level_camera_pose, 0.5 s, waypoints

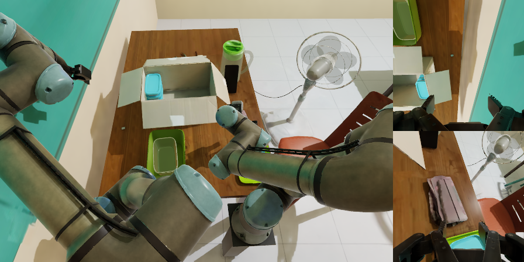R 220 847 602, 40 81 44, 92 -34 -20, 57. L -399 514 547, -5 88 48, -100 -1 -8, 88. Camera 950, 0 83 56, 100 0 0
R555712400540581544592466480057 L400628387495588548400499492088

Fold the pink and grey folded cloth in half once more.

R556709401537584540593468482057
